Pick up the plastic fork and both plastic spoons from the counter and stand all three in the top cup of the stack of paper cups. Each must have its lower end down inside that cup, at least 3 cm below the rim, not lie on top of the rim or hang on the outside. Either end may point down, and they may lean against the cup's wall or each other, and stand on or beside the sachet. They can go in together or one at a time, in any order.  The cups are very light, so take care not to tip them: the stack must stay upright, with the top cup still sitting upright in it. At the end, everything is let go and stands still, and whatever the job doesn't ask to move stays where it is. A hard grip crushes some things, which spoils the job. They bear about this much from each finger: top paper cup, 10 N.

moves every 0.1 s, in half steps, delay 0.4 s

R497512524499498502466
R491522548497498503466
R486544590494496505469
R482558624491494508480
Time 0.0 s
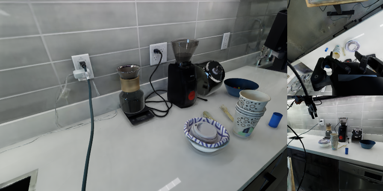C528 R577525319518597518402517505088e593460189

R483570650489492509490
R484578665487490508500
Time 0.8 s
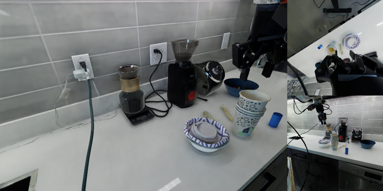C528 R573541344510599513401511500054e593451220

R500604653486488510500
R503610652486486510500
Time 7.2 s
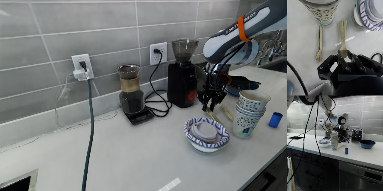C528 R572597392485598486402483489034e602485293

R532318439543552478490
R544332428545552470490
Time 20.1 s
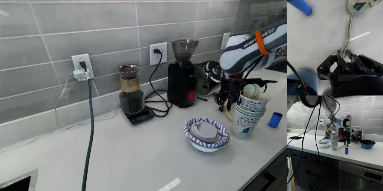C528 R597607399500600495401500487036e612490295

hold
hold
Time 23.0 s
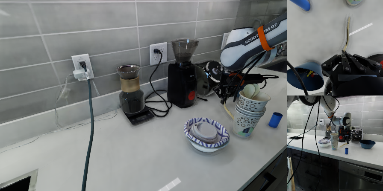C528 R597598408503600508400503496003e611486293

R509324452541526475497
R507330431539526477497
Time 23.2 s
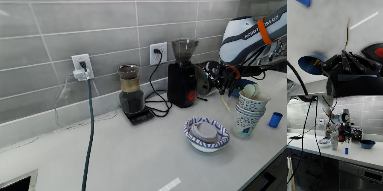C528 R596590412507598516400507502003e608483291

R504336413541524477497
R504348394541524475497
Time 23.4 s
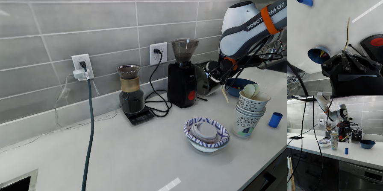C528 R596577415514595526401512509003e605477287

R504358380543524476497
R506380361546524474497
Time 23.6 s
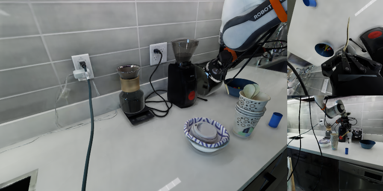C528 R596560414524590536403518519003e601469278

R510398346546526473497
R515426337549526471497
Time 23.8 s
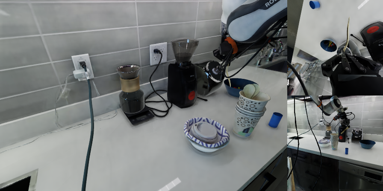C528 R595547410531585543406521527003e599463270

R517446333549526469497
R519472340551526470497
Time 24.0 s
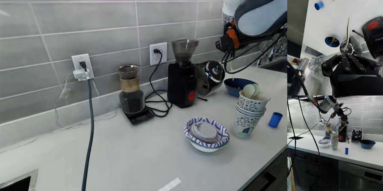C528 R594537404539577550409523534003e597458260

R521490347554524469497
R522502371551520472497
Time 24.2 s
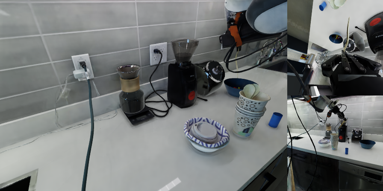C528 R594530398545571555412525541003e596454252

R521510391548518473497
R518508422540512479497
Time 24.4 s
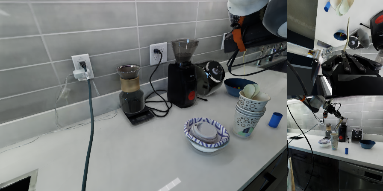C528 R595525384556557560419526552003e595452239

R514504443533508483497
R508496469523504488497
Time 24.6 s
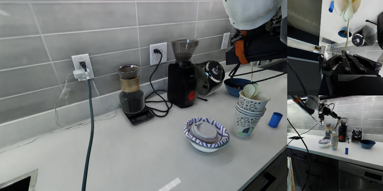C528 R596526374565545562424526560003e594451231

R503488484515500492497
R500484494510498495497
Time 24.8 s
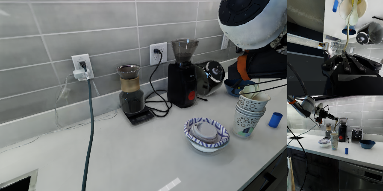C528 R598528366570534562429524567003e593451228

R497484497508496496497
R496484499507496498497
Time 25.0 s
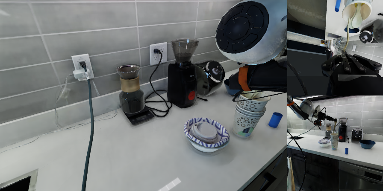C528 R599529362573528562432522570003e592451227

R496486499507496498497
R497488497507498498497
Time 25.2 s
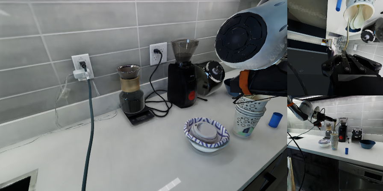C528 R600530361574526562433522571003e592451227

R497492495
R499496496
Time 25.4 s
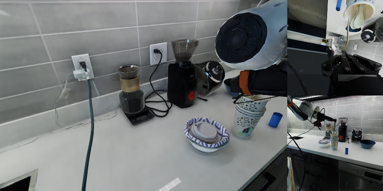C528 R600529361575525562433521572003e592451227

hold
hold
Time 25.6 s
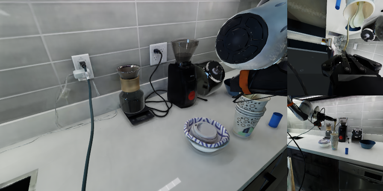C528 R600528361574524563433520571003e592451226

hold
hold
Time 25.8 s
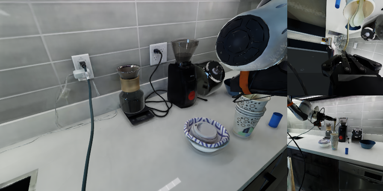C528 R599528361574522563433520571003e592451226

hold
hold
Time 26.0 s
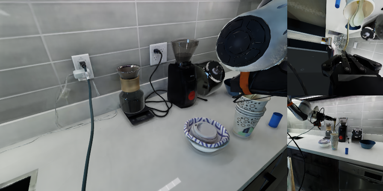C528 R599527361574522564433520571003e592451225

hold
hold
hold
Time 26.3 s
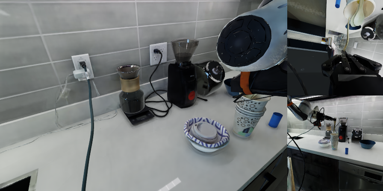C528 R599527361574522563433520572003e592451225

hold
R499520504501498503497
R497536503503498505497
R504566499506500508497
R508590496507500511497
R509604497506500508497
